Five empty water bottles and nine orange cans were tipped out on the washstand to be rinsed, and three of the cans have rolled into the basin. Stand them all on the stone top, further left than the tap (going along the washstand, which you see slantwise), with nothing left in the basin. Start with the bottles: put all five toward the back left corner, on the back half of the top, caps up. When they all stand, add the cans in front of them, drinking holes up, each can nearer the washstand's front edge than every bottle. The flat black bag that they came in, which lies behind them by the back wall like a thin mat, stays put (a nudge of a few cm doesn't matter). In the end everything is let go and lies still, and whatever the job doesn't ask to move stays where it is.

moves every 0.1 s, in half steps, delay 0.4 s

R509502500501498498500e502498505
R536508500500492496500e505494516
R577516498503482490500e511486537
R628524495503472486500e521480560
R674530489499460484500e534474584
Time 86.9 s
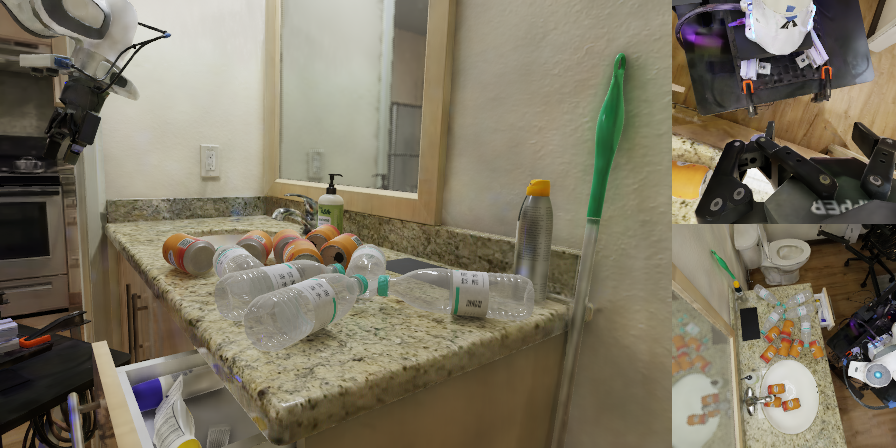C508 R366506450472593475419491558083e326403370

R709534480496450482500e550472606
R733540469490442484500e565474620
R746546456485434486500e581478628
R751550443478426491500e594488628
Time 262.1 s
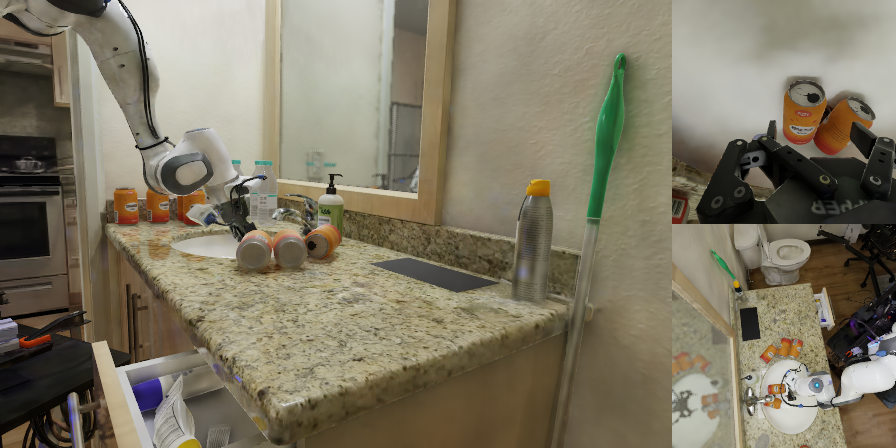C508 R450565515533592522445499584080e370428450

hold
hold
hold
hold
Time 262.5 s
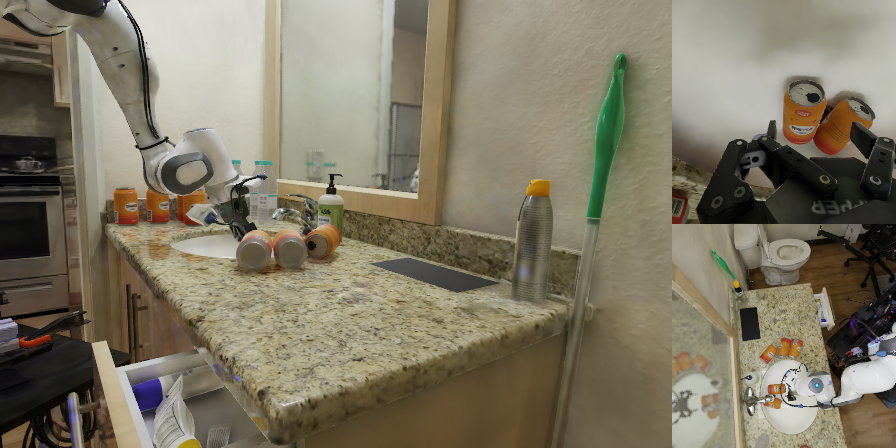C508 R450564515533592522445500584080e369428451

hold
R512528508
R522556513501502498500
R521554513
R528568516
R534576522
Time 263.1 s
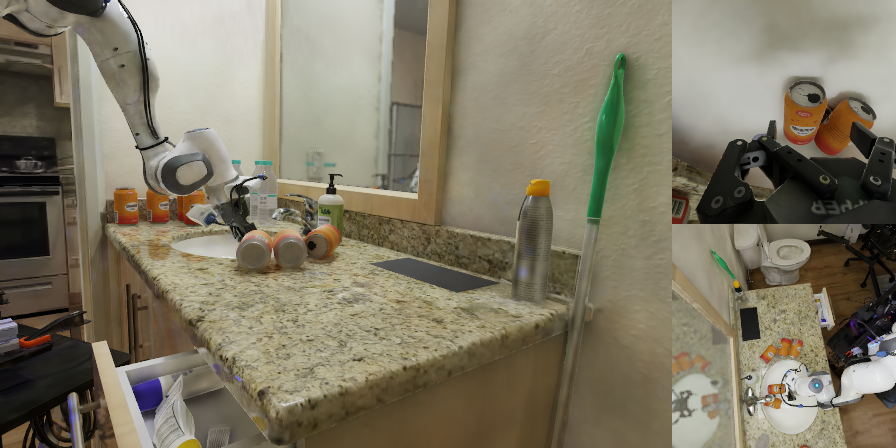C508 R450565515533592522446500584080e369428451

R533562523
R531558522505500498500
R529552522506500496500
R525540522506500496500
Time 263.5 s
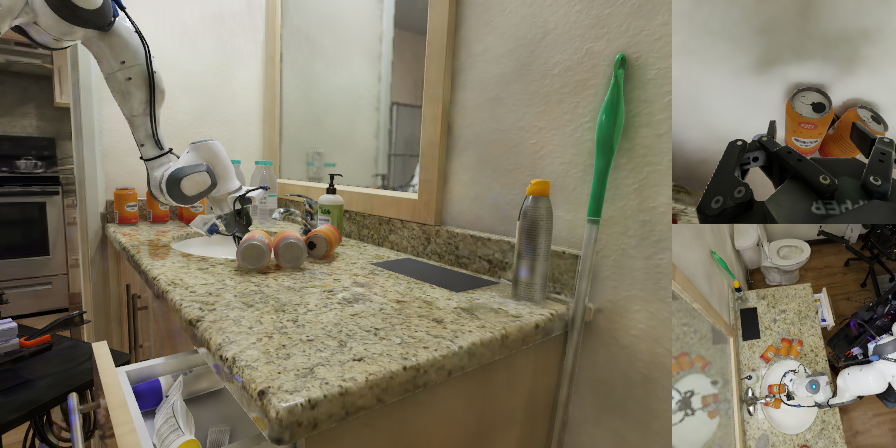C508 R452573516533592519446501584080e372434454

R520530519505500498500
R514518516505500498500
R510508512505500498500
R506502510507500499500
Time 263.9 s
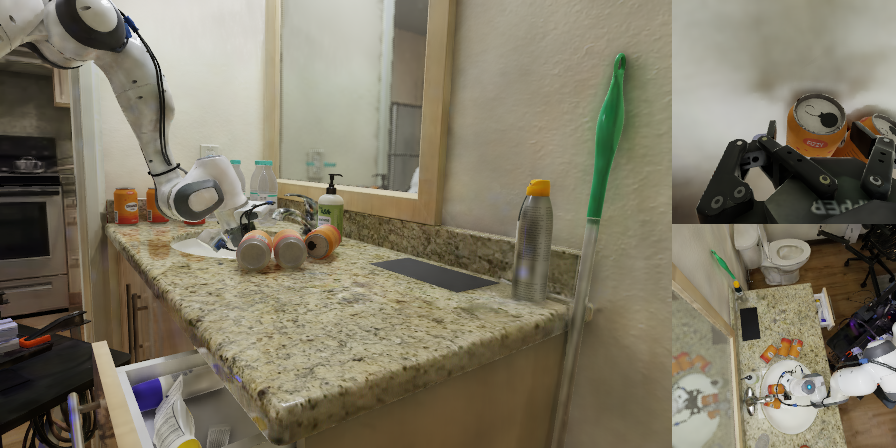C508 R455581517533592519446502584080e375442458

R505500507
R504500504505500498460
R504500504504500500460
R503502504504500500460
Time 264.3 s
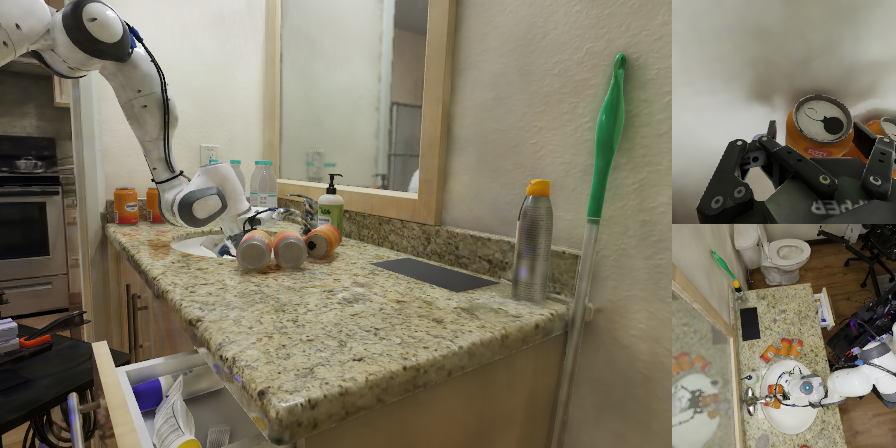C508 R457584519534592519446502584080e377446459

R501502503503500499460
R502502501501500498460
R500502500500498500460
R498502499500498500460
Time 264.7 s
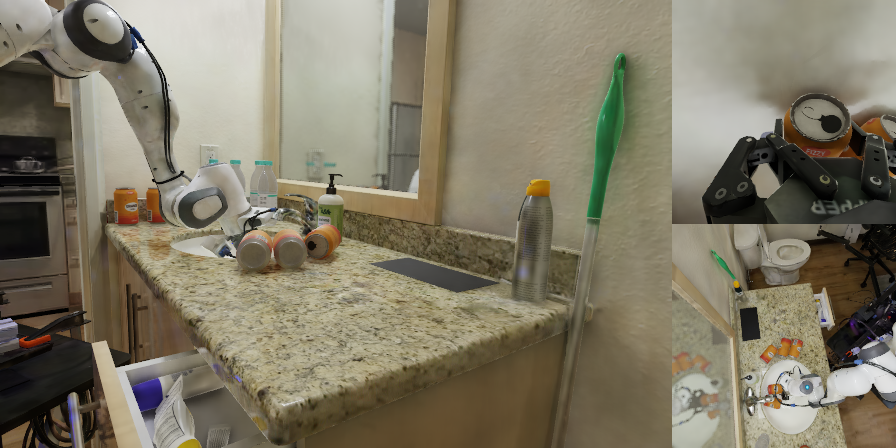C508 R457584519534592520447501585068e377446459

hold
R494484495
R487468491
R475434483500506504490
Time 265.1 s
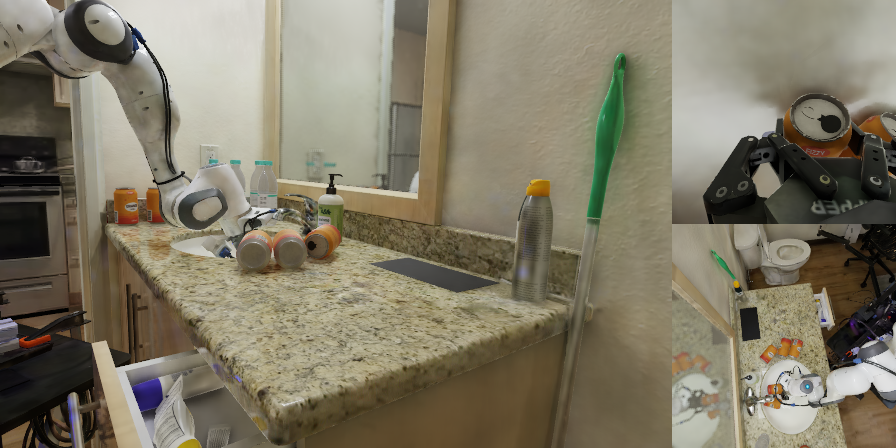C508 R458584520534591522447500585065e378446458

R463402475502512510490
R455382469506524519490
R448378461508534529490
R445380459510540534490
R443386458511544537490
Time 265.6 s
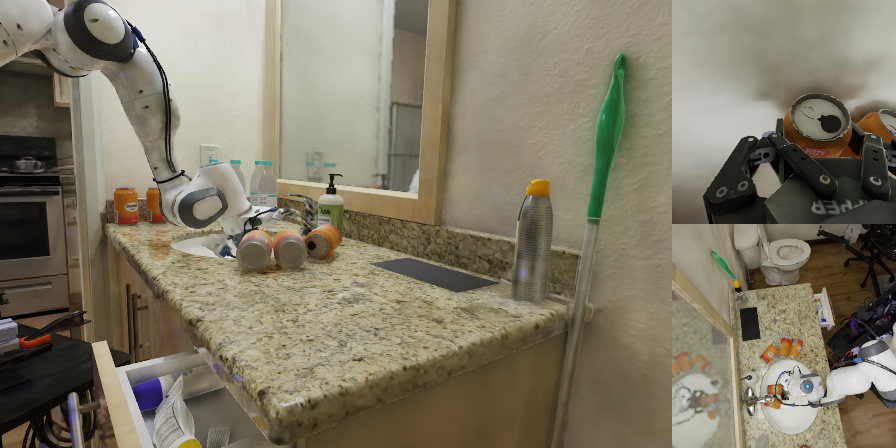C508 R458582520534591523447499585065e378444457

R443392458512544538490
R444398461512544538490
R444400461513544536490
R443400462513546536490
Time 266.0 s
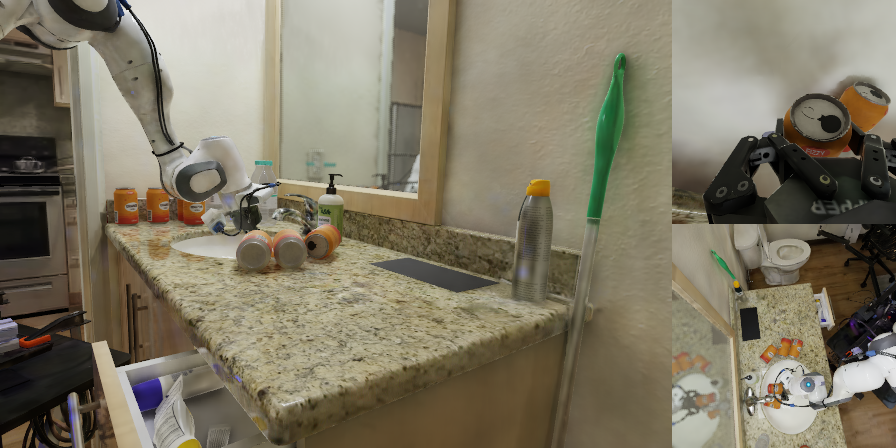C508 R455567519529593523460490591065e374433451

R442402464513544536490
R444402465513544536490
R451428469511532528490
R457452474507520521490
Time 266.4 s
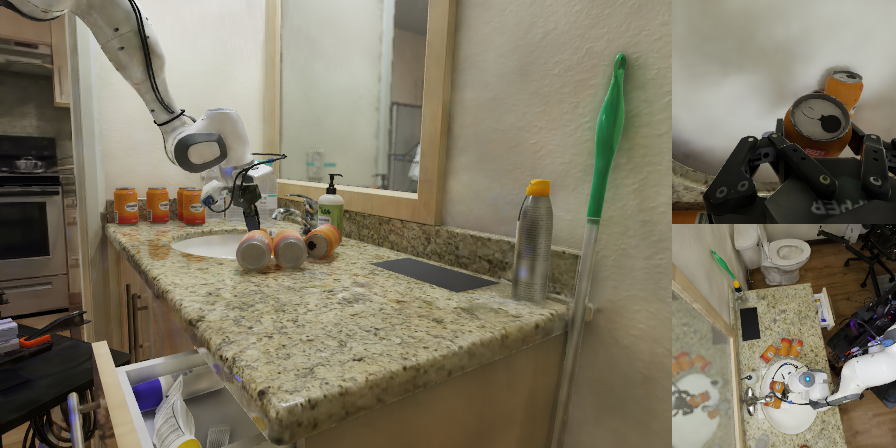C508 R452554516520595524481480596065e371422443

R462476478504512515490
R466490483501508512490
R469494487502508510490
R471492487503506508490
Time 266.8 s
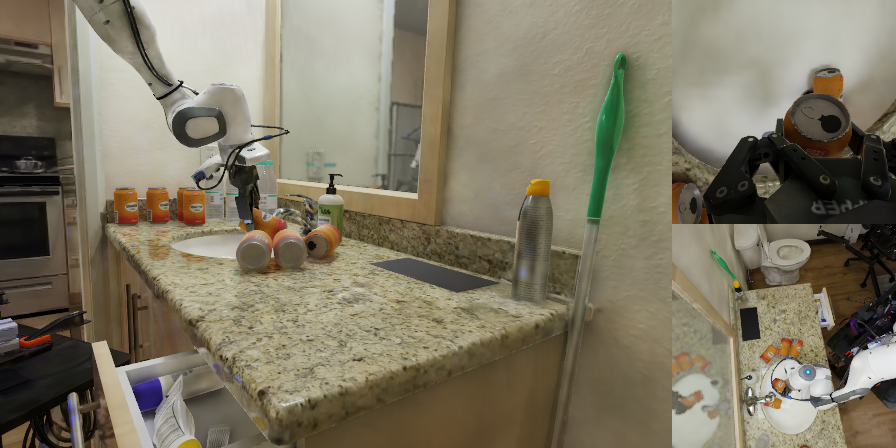C508 R449542513512596527501473596065e367415437

R476488490502504505490
R480488495
R487490498
R496494500
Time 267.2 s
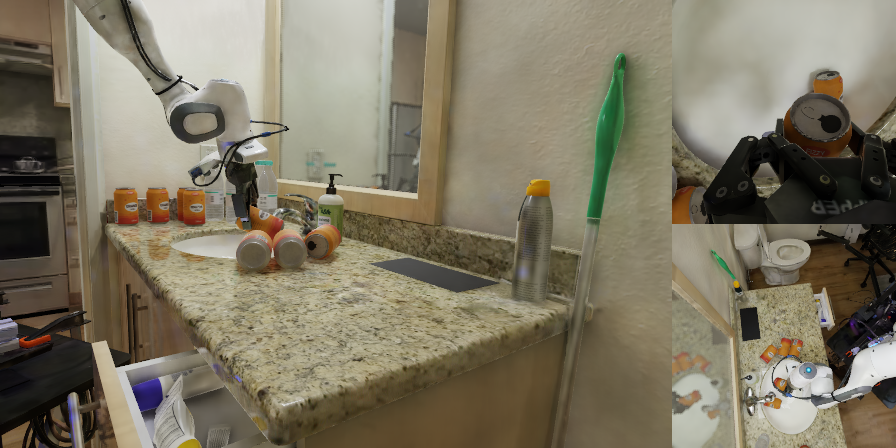C508 R448541512510596527504473596065e366414435

hold
R504504500
R504504500
R504504502
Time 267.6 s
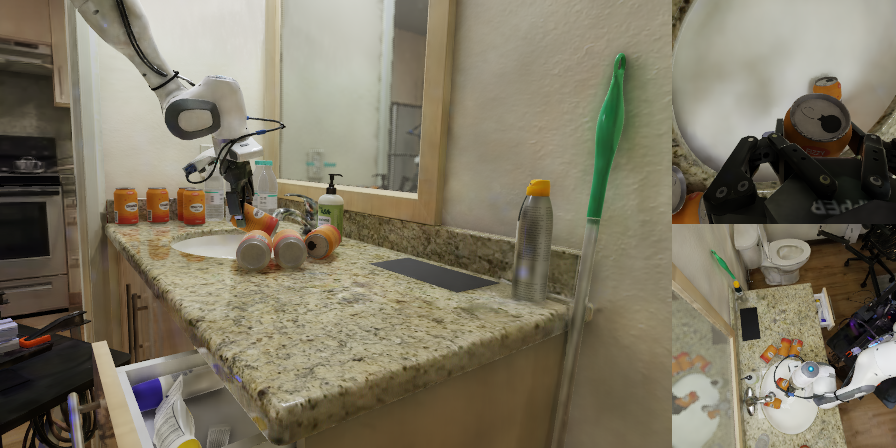C508 R444540511508596528506472596065e365412433

R505504503
R505504503
R505504503
R505504503
R505504503
R498504508501502503490e503504504
R480502521506510510490e502502501
R454498542512520520490e501500498
R422490566520530532490e499496493
R393480587528538543490e497492487
R373464602531546554490e496488480
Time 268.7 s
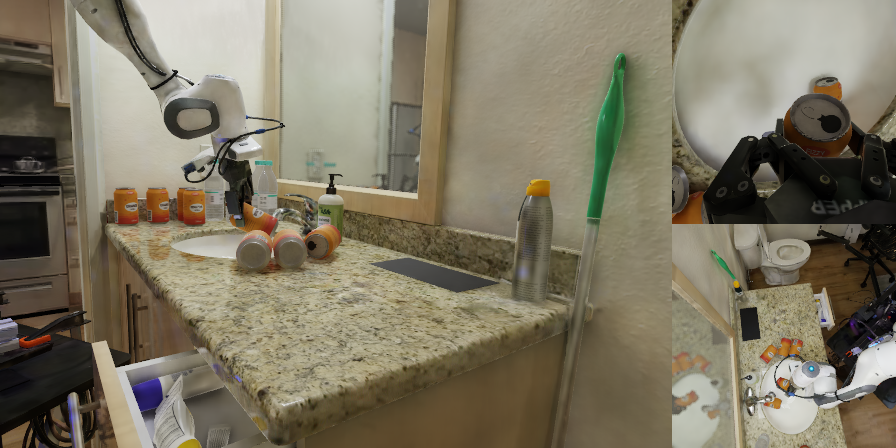C508 R444540511508596528507472596065e364412433

R356444609534552562490e493484474
R344424614534554571490e488480470
R336408612532554574490e484478465
R335396605528550577490e481476466
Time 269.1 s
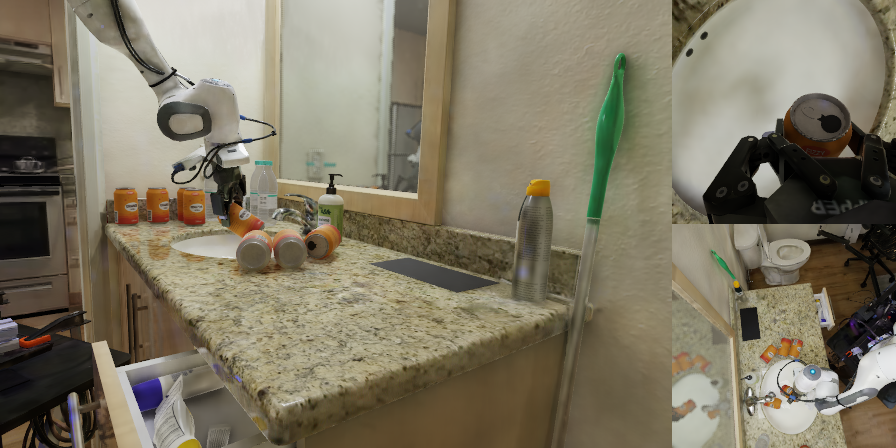C508 R432540520498593536527465590065e363412433

R340392596526548578490e480476465
R351392582520542575490e477478466
R368398566517538569490e478480469
R390408550512530560490e479480471
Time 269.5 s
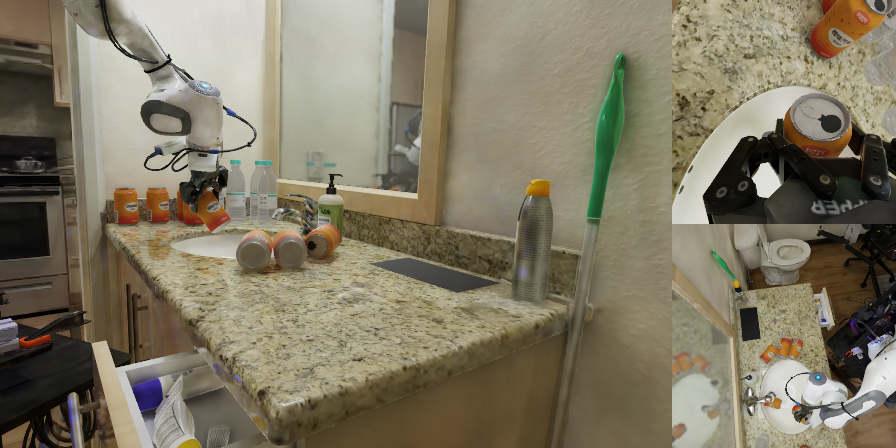C508 R407532539479581555561467572065e362410431

R415424531509524549490e479482474
R446446513505516534490e484486478
R474466498501510521490e488488480
R492480489499506511490
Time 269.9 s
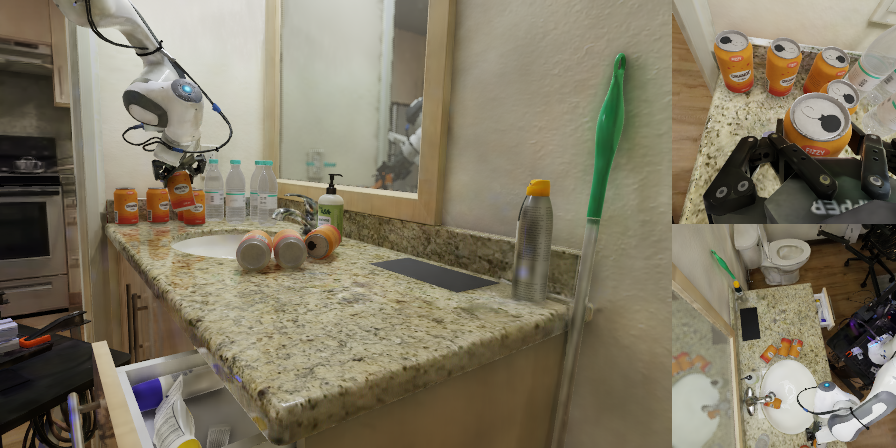C508 R383518554465563569583488554065e360408429

R501486485499504506490
R501488485
R501488485
R498490486
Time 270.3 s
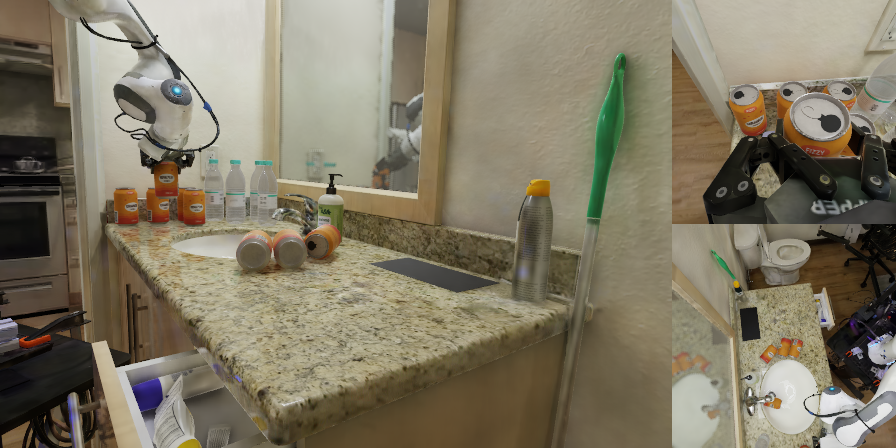C508 R374511559460554574588500547065e358407427

R498490486
R498492490
R499494493
hold
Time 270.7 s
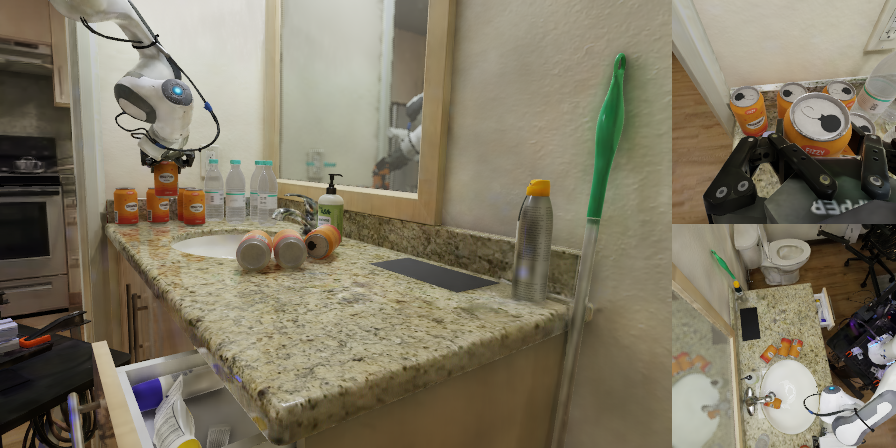C508 R374510559460554574588502547065e358407427

hold
hold
R501502503
R500502504
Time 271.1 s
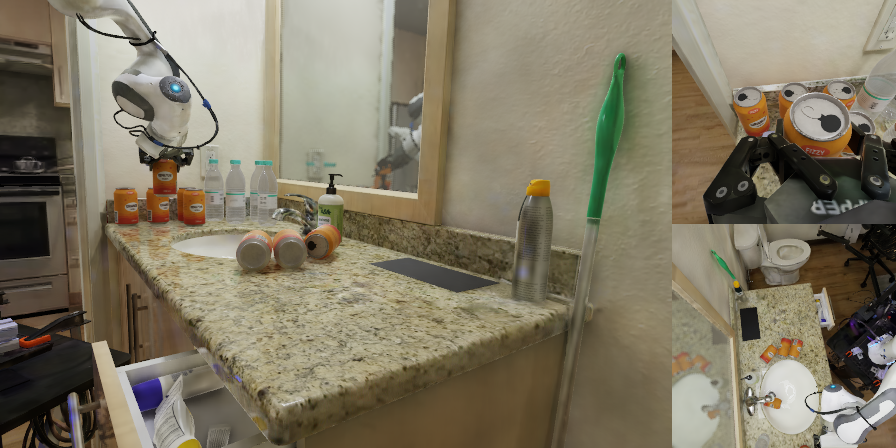C508 R374509557460554574589502546065e357406425

R500502504
R500502504
R500502504
R500502504
R501502503
R495528515
R489554526
R486578538
R486596549
R492584547
R495580549
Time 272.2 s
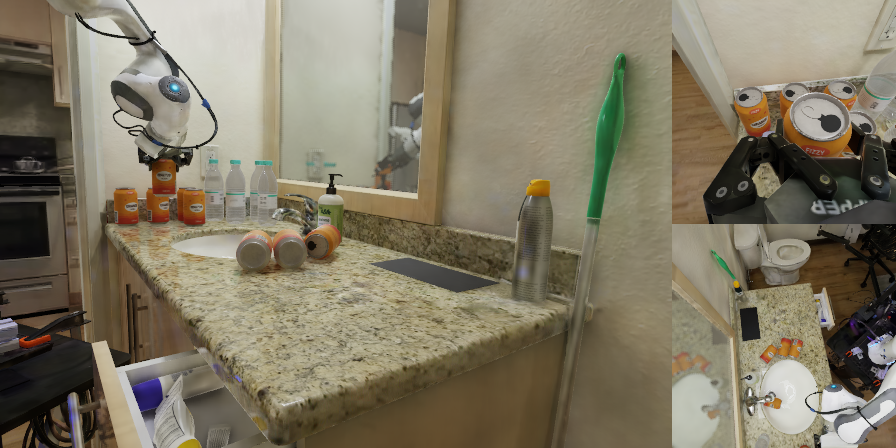C508 R373510557460553574589503546065e358406426

R497576550501502494490
R503568544502502492490
R504562536502500492490
R506552528502500492490
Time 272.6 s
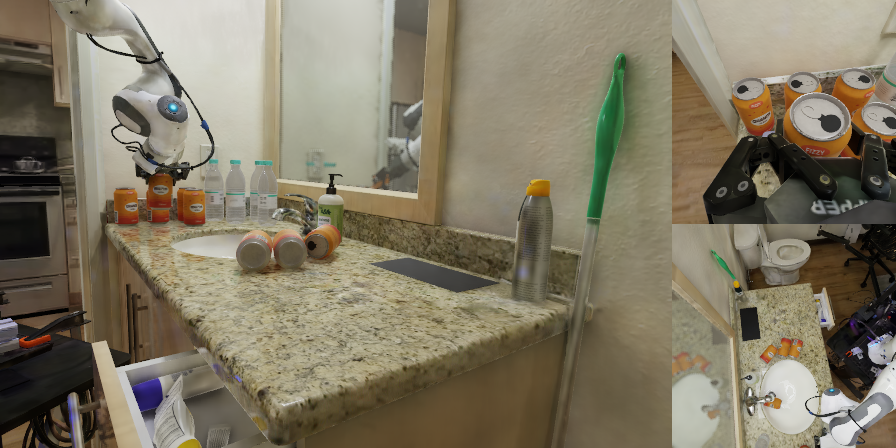C508 R369520560458553574589505546065e363411431

R510544521502500492490
R512534517502502492490
R511530514502502492490
R509522513499500493490
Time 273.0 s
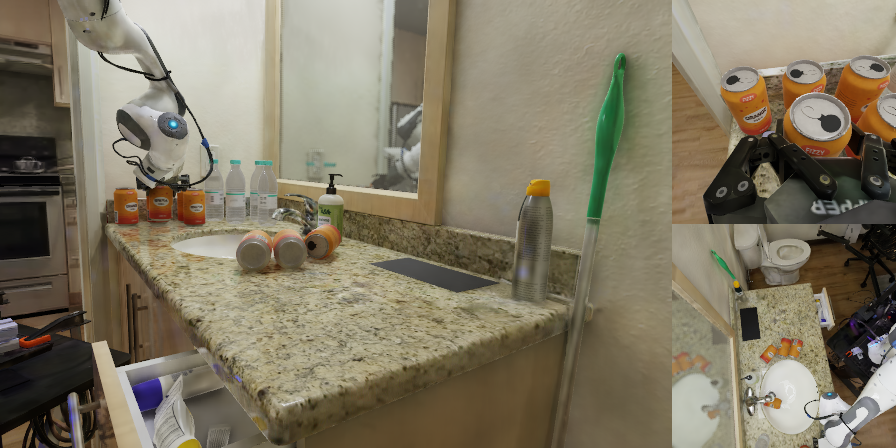C508 R368528564458553574589505546065e367416437

R509518513499500493490
R510516512500500491490
R508516511500500491490
R509516509500500491490
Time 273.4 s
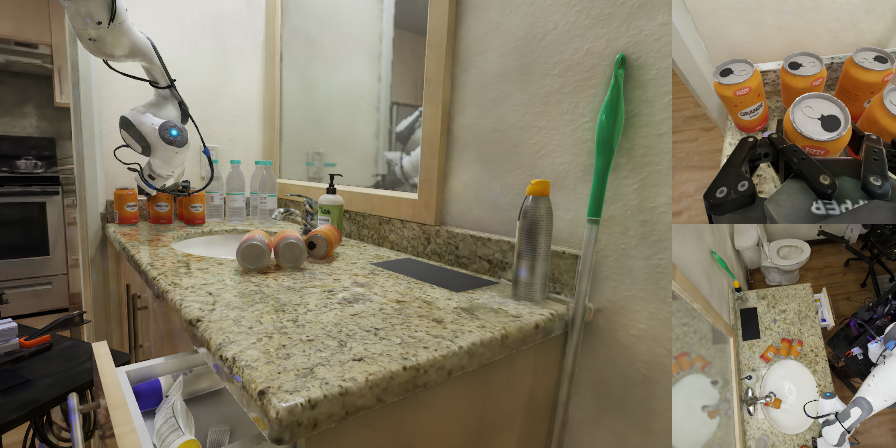C508 R368532565459552575589505546065e370418439

R509516509499500493490
R506514510499500493515
R505510507500500496515
R503506504499500497515
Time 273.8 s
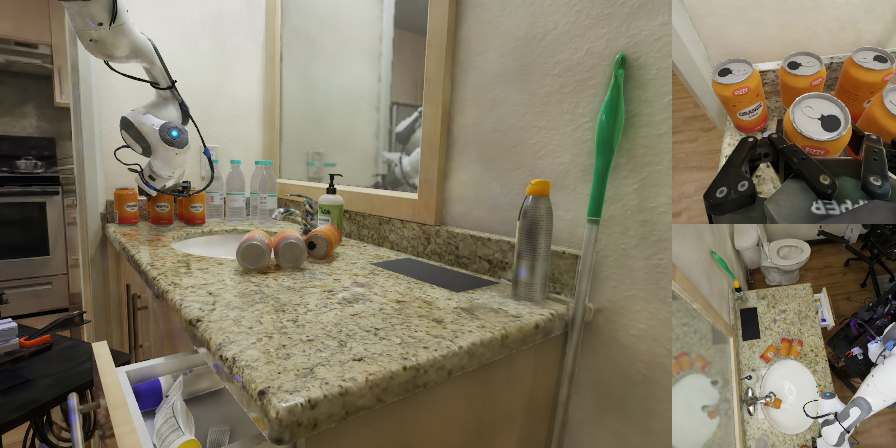C508 R368532565459552575589505546065e370419439

R502502501500500500509
R508484488
R513468478
R522432457
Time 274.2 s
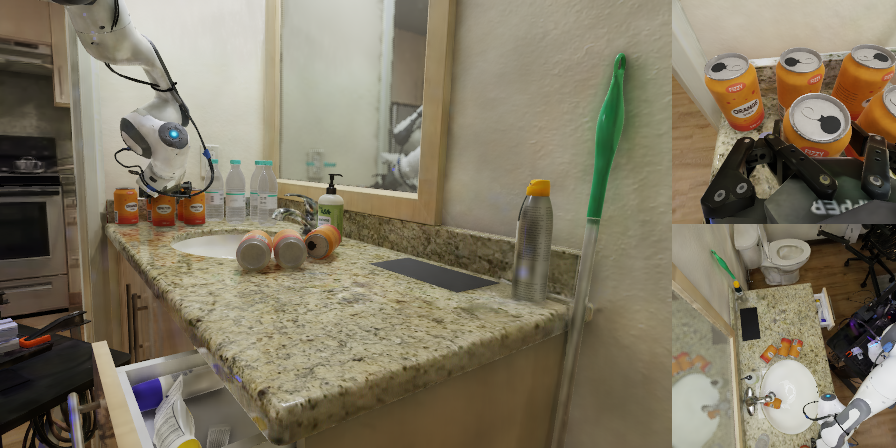C508 R369534566460553575589502546075e371420440

R527398437
R523376422
R518370411
R500406420494496504500
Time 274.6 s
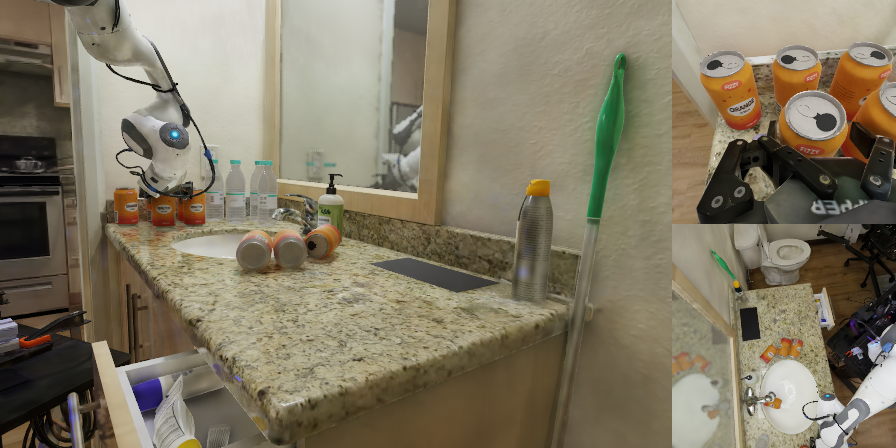C508 R371534566461554575589502545080e370419440

R487446433492496503500
R479480444491496504500
R478500455491496504500
R481504461492496507500
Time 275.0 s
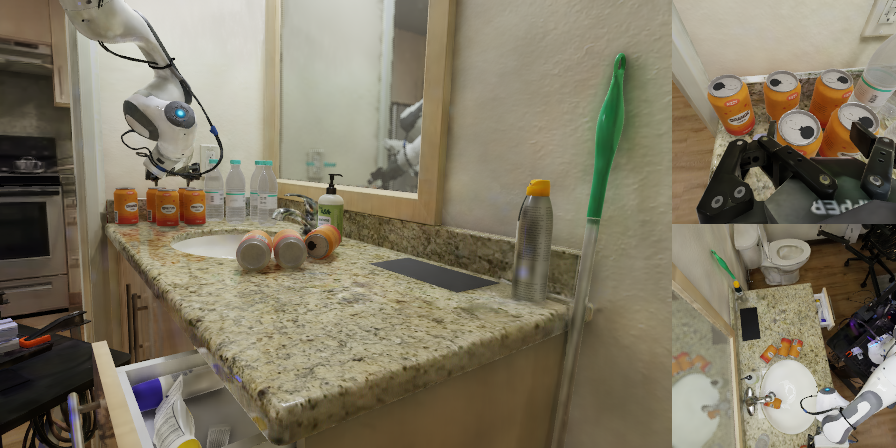C508 R377520564462551577590499544080e366413433

R483502467493496505500
R488496471494496504500
R494492481
R496490489
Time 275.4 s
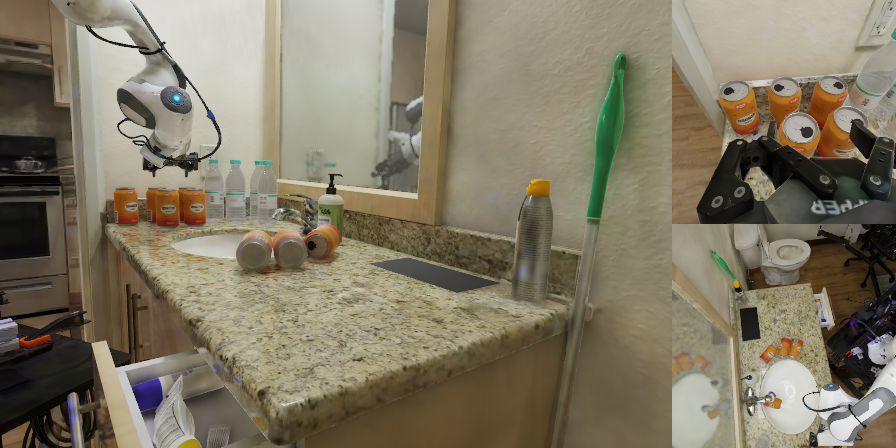C508 R377514559463552577590499544080e361408428

R497494496
hold
R498502504
R500504504
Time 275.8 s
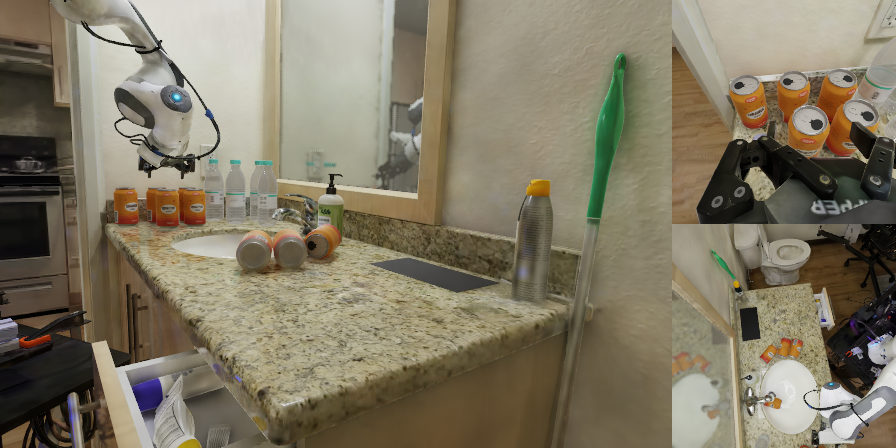C508 R375514555460554574589502546080e360407426

R502502505
R502502505
R502502505
R502502505
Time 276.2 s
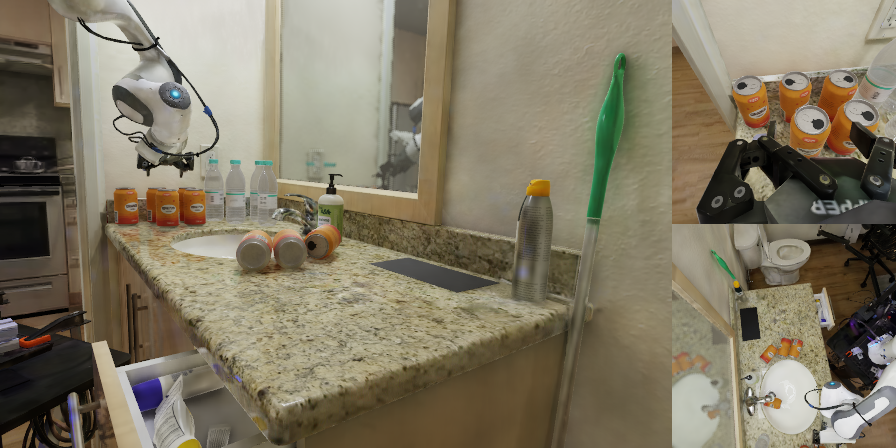C508 R375513554460554574589502546080e358407425

R502504505
R502504505
R512512504500500496500e510506507
R538538501497494483500e520514519
R574580495495488462500e533528537
R621626487491478437500e545544561
R657670478487466415500e553564587
R686700468480452398500e551582608
R639652482483462422500e536568590
